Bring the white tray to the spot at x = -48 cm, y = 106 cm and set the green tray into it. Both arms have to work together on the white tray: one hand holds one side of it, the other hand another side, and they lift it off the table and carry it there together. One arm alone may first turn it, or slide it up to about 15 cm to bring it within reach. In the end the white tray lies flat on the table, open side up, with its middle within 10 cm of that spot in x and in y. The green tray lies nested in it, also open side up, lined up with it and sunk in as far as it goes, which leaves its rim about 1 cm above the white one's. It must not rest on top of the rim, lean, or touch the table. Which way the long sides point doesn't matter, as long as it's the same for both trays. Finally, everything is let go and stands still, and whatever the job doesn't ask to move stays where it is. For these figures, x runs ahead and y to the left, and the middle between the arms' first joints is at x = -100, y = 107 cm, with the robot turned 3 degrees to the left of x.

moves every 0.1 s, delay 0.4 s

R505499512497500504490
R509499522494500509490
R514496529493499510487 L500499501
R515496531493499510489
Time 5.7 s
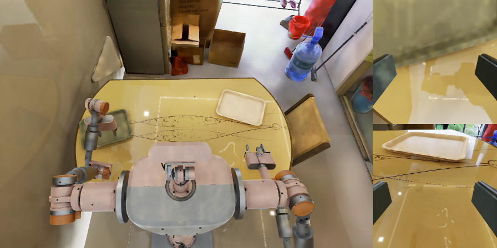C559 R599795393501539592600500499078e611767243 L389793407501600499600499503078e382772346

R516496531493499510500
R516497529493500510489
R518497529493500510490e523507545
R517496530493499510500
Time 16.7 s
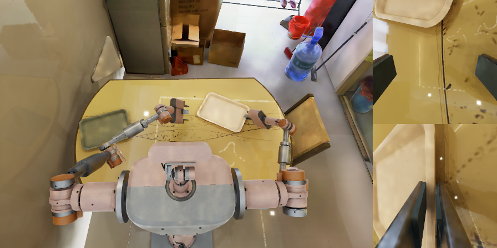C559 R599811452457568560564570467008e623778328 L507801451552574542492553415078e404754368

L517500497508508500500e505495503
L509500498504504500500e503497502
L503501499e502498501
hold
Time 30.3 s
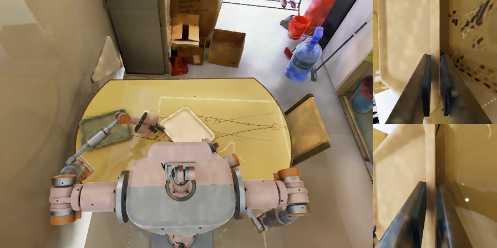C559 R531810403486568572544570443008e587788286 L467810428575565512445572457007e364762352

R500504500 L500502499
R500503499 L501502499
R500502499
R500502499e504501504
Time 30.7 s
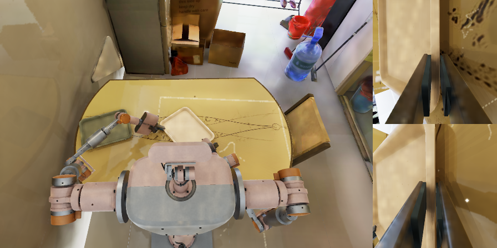C559 R531810403486567573544570444008e588788287 L467811428576564512445572457007e364762352

R500502499e504501504
R500502499
R500503499
R500503499
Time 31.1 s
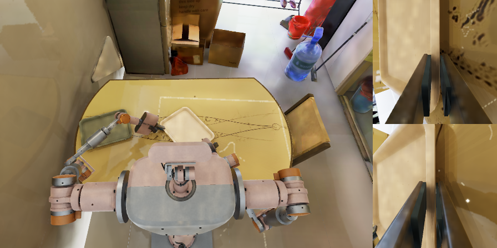C559 R531810403486567573544570444008e588788287 L467811429576564512446572457007e364762352

R500502499
R500502499
R500502499
R499502499
R500503499
R500502499
R499502499
R500501498499500500514 L499499500500500500514
R500500498499500500507 L498498500500500500507
R501496494499501501507 L495494500500500500507
R502494491499502501506 L491491499500500501505
R501491492 L490488500
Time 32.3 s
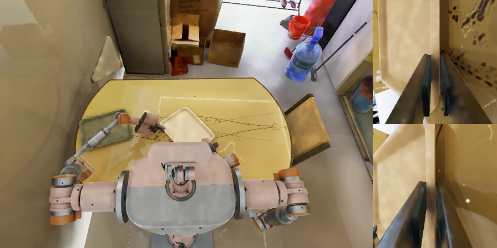C559 R531810403486567573545570445011e589788287 L467811429576564513446573458011e364762352

R502488493 L491487500
R501486494 L492487501
R501486494 L492487501
R501488495 L493488500
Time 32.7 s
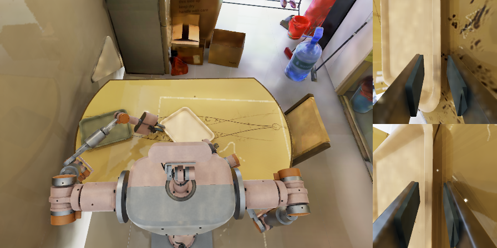C559 R532809401486568572546569444022e589788286 L466809427576564512445572458022e362761351

R500494497 L495493501
R500498500 L498497501
hold
hold
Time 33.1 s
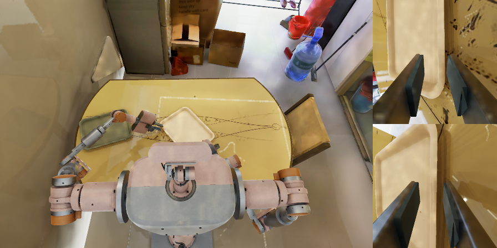C559 R532804397486568572546569444022e588788285 L463804427576564511445572458022e359760351

hold
hold
hold
R507492502499496501500
R513484503498492502500
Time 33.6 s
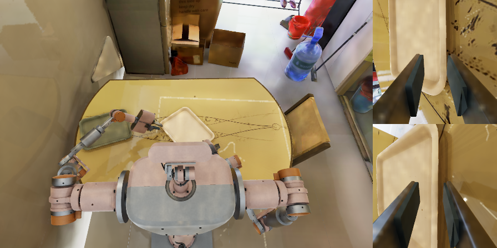C559 R532803397486568572546569444022e588788285 L463803427576564512445572458022e358759351

R522484513497490504523
R527488521497489504523
R526490521498491503505e527498527
R526492522497491503533e525497527
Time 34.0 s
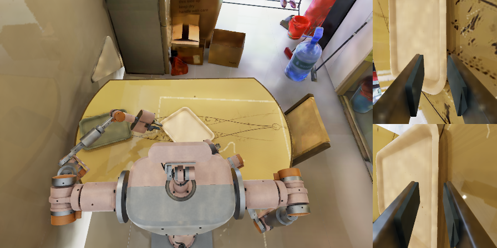C559 R533802397482569570547568444022e591788287 L463802427576564512445572458022e358759351

R526492523496490503533
R524493522497491503514
R524493523497491503500
R525492523497490503500
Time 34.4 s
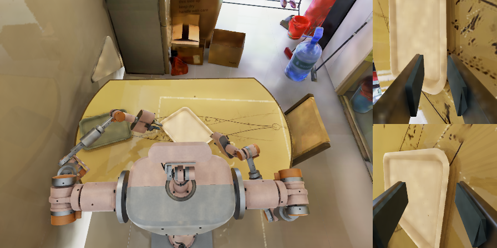C559 R542796404468571563552569450055e603788299 L463802427576564512445572458022e358759351

R523492522497491503500
R522492520497492503500
R520491519497492503500
R518492517497494502500
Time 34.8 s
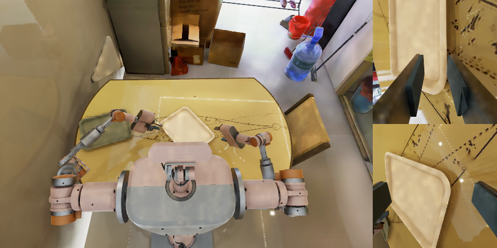C559 R551794413456572553557569455078e613785311 L463802427576564512445572458022e358759351

R514493514498495502500
R509496509499497502500
R511492510498495502500
R515486513497492502500
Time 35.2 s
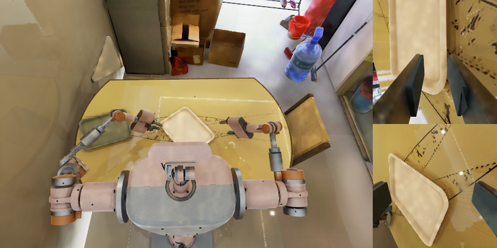C559 R559790421447572544560569460078e620780322 L463802427576564512445572458022e358759351

R511489511498495502500
R504496504
hold
hold
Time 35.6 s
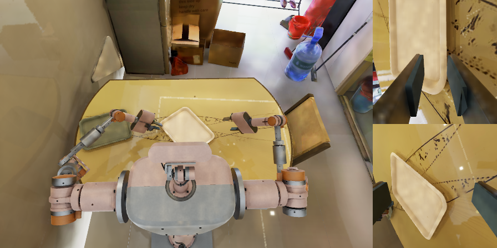C559 R563787425441572537562569463078e623777329 L463802427576564512445572458022e358759351

hold
L500501498e501501500
L499502494498500502500e503504498
L499504488496499505500e507508496
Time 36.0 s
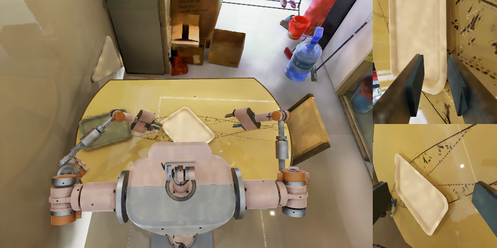C559 R566785427439571535562570465078e624775333 L463802427576564512445572458022e358759351

L497505485496498508500e510511493
L494505482495497510500e514515491
L489504484495493512500e516517488
L482503487495489513500e517518486
L475500489496485514500e518519484
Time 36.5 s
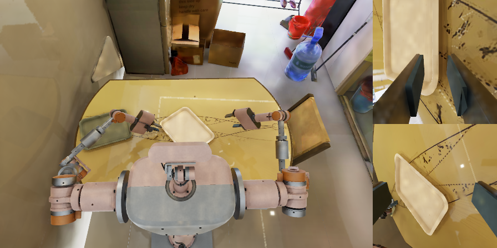C559 R566785427439571535562570465078e624775333 L461804424572569510442567454022e360761350

L468497492496480514500e520519483
L462494494497476513500e521519482
L455492495497472513500e521518481
L452490493497469511500e520516481
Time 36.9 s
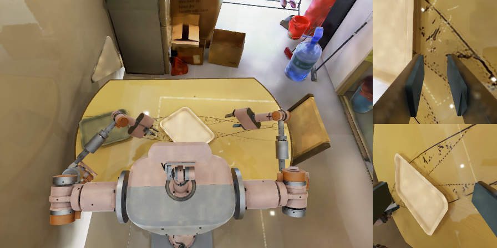C559 R566785427439571535562570465078e624775333 L454805418556582512439551440022e366768345

L451488490498468509500e518514481
L452488486498469507500e517513482
L456489483498471505500e515511483
L463491484499476504500e512508486
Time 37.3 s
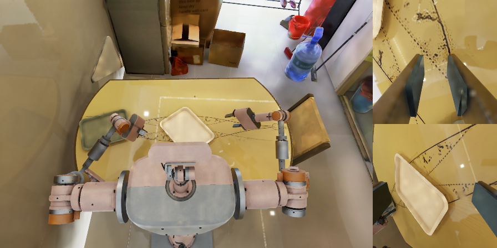C559 R566785427439571535562570465078e624775333 L437803415531592524459536416022e374775338

L474494486499482502500e509506489
L485497491500489501500e506504493
L495499497500496501500e502502497
hold
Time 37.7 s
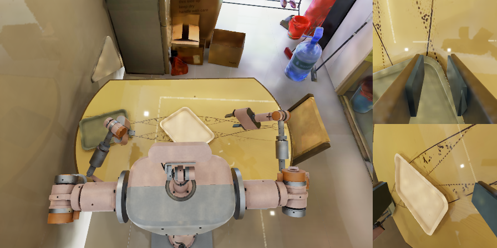C559 R566785427439571535562570465078e624775333 L417798409509595530496530405022e381780331

hold
hold
hold
L496502499500498501500e497500498
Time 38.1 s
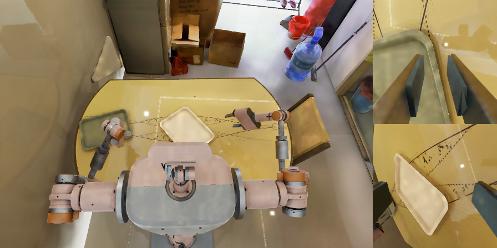C559 R566785427439571535562570465078e624775333 L411797406503595530509530405022e383781329

L486508498502493506500e489500495
L475513495504487513500e480500490
L466515492507484518500e472499487
L464513490511484519500e468498484
L466510488515486519500e465496482
L472506487517490517500e467495483
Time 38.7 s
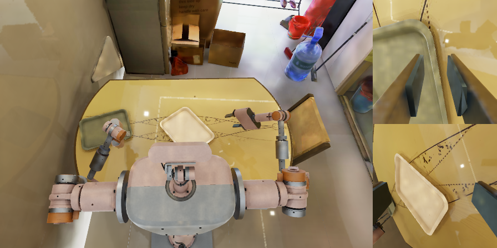C559 R566785427439571535562570465078e624775333 L407799405495595532516533407022e380781327

L481502487516494513500e471494485
L488500489513496509500e479495489
L494500492508499506500e487496493
L498501496503501503500e494498497
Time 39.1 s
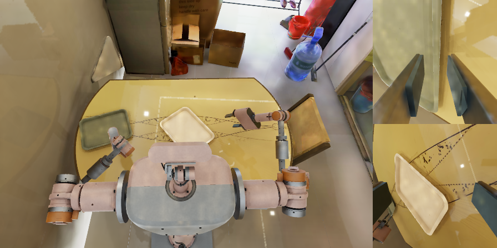C559 R566785427439571535562570465078e624775333 L393803401463582543527554420022e368780321

hold
hold
hold
hold
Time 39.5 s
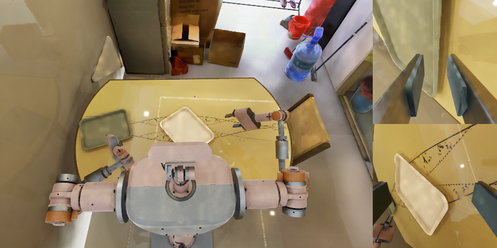C559 R566785427439571535562570465078e624775333 L389803398451569553524569432022e360779317

L499503503
L497506505
L496507505e505505490
L496506504e508506488
L497506503
L496505504
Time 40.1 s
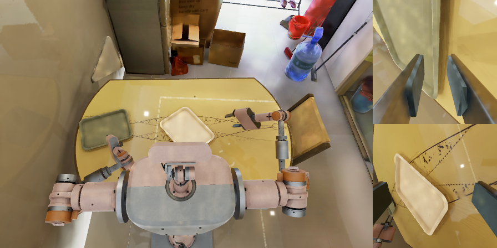C559 R566785427439571535562570465078e624775333 L389804398451569554522570432022e360779316

L496505503
L497505503e504503494
L497504503e506504494
L498504502
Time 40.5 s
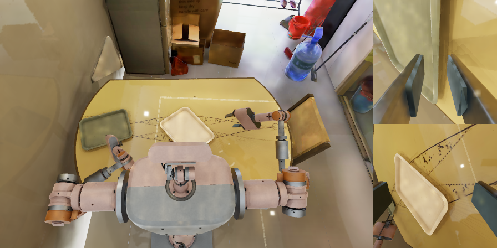C559 R566785427439571535562570465078e624775333 L387806400451568554522570432022e361780313

L498503502
L498502501
L498502502
L498502502
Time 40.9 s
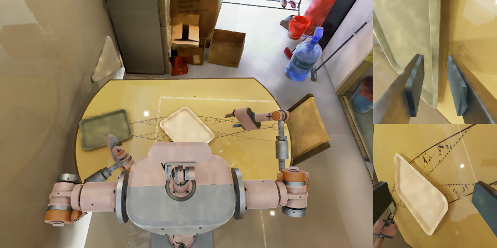C559 R566785427439571535562570465078e624775333 L386808401451569554522570432022e361780312

L499502501
L499502501
L499502502
L498502502
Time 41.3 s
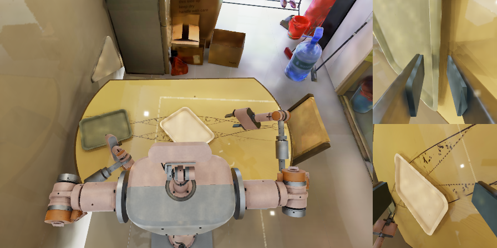C559 R566785427439571535562570465078e624775333 L385809402451568554522570432022e361780311

L498502501e503502497
L499501501e503502497
L499501501
L499502501500499500491
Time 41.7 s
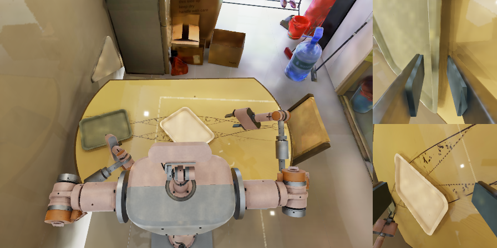C559 R566785427439571535562570465078e624775333 L385810402451569554522570432022e361780311

L498502501500499500491
L499502501
L499501502
L499501502
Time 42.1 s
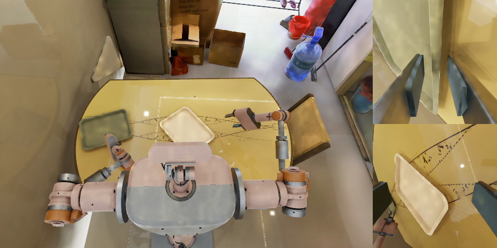C559 R566785427439571535562570465078e624775333 L384810403451568554522570432019e361780310

hold
hold
L500501500500501500486
L500501500500501500486
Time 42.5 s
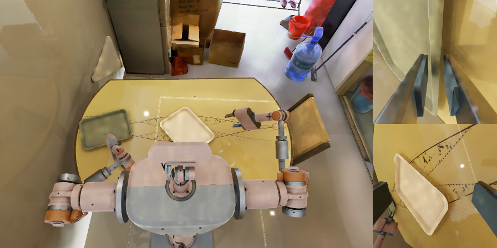C559 R566785427439571535562570465078e624775333 L384811403450568554523570432014e362780310

L500500500500500500493
L500501500500500500493
L500500500500500500493
hold
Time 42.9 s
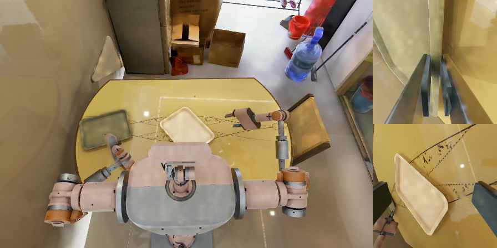C559 R566785427439571535562570465078e624775333 L384811404451568554522570432008e361780310

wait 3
L500496500502500500493
L500492500504500501493
L500489500504500501493
L501486501504500502493
L501485501504500502493
L503485500503500501493
L505485500
L505485501502500500493
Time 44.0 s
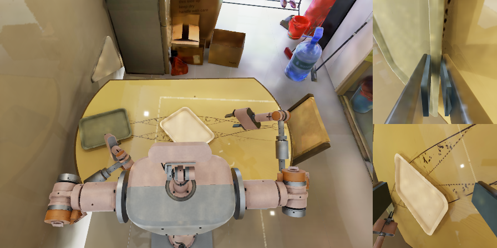C559 R566785427439571535562570465078e624775333 L384808404450566556522573435008e361780310

L505487501
L502492500e507503497
L501497501e506503496
hold
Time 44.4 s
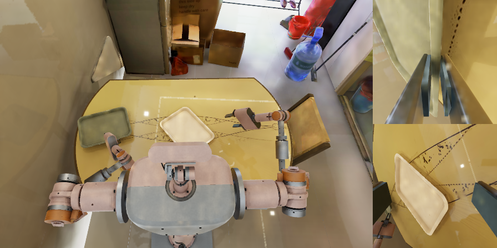C559 R566785427439571535562570465078e624775333 L385802403449563558521575437008e362780311

hold
hold
hold
hold
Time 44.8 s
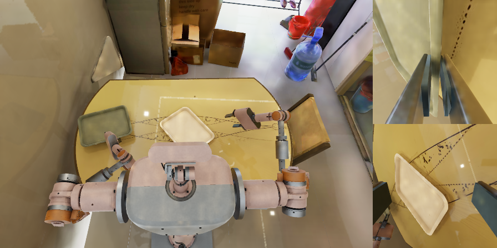C559 R566785427439571535562570465078e624775333 L386800403449562559521576438008e364781311

hold
L512501504500505500493e502501500
L546502513499518500493e510503502
L586502519498532499493e519506505
L614497517500541498493e525507507
L621489509503542498493e526507506
L607484500505536499493e523505506
L569486497504523499493e515503504
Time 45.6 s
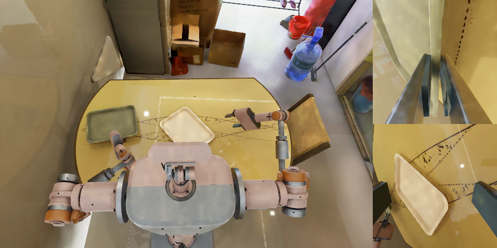C559 R566785427439571535562570465078e624775333 L399800408460563567508575434008e367782312

L528494498502509499493e506501502
L506498499
hold
hold
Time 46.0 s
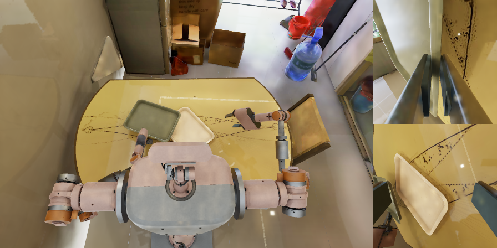C559 R566785427439571535562570465078e624775333 L443796411502560580474577442008e376785314

hold
hold
L508502500499503500493e503501500
L527507500497510501493e512502500
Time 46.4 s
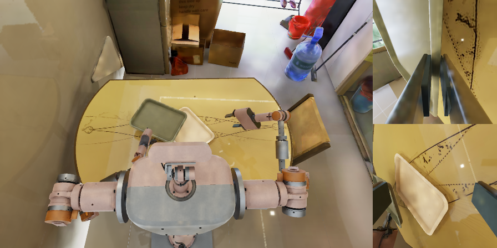C559 R566785427439571535562570465078e624775333 L447795411506559580472578444008e378785315

L549511499496518502493e523504501
L564511498497523502493e529505501
L568506497498524500493e532504501
L557502496499520498493e528503500
L537499497499512498493e518501500
L515499499499504499493e508500501
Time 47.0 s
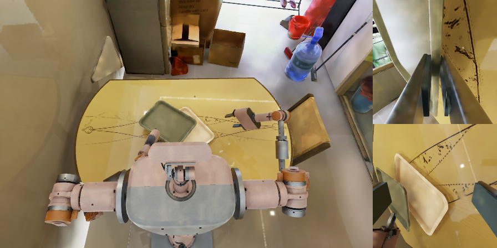C559 R566785427439571535562570465078e624775333 L462799411520563575458575448008e383786315

L503500501
hold
hold
hold
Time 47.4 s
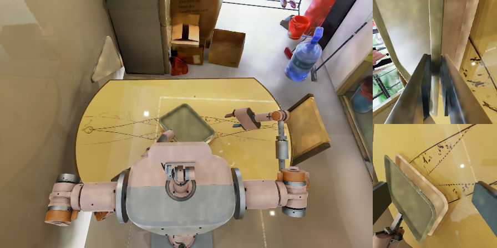C559 R566785427439571535562570465078e624775333 L481800410538564567447575459008e393787315

hold
L501502500
L501504500
L500506500e508502490
L500505501e510503489
L501504500500499501493
L501503500
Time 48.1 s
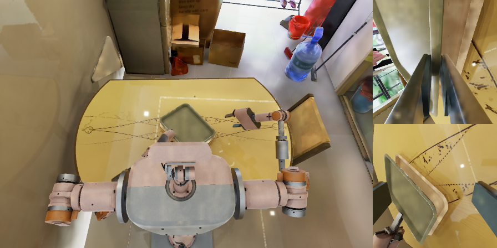C559 R566785427439571535562570465078e624775333 L482800410538564567448575459008e394787315

L500504500
L500504500
L500503499
L500503499e506501495
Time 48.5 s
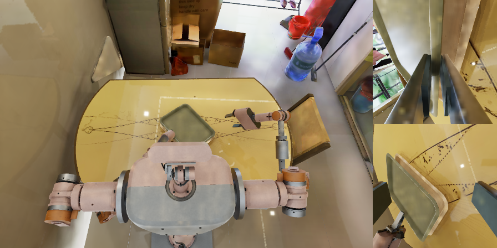C559 R566785427439571535562570465078e624775333 L482802411537564568447574459008e396788312

L500503500499500501493e507501494
L500503500
L501502500
L501502500
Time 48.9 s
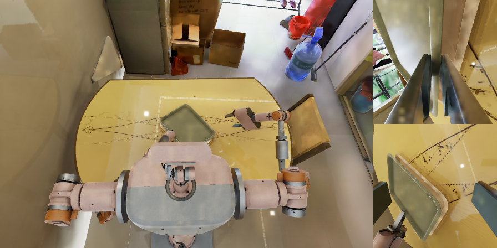C559 R566785427439571535562570465078e624775333 L482803411537564568447574459008e396788312

L500502500
L500502500
L500503500
L500503499
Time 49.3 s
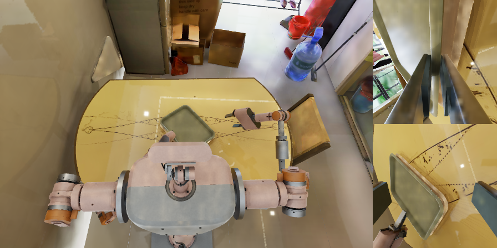C559 R566785427439571535562570465078e624775333 L482804410537565567446573458008e398788311

L500503499
L500502500
hold
hold
